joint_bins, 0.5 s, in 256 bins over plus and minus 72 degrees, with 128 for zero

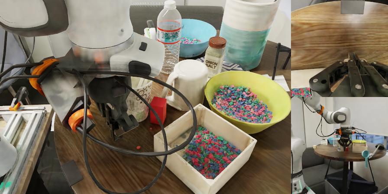R joints 4 -21 -19 -143 -9 123 -42, 407 -112 40, -1 0 -100, -56 83 0, 6. Camera 464 -421 407, 1 75 -66, 100 -4 -3

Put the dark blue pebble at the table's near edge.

124 98 136 103 125 122 137 0
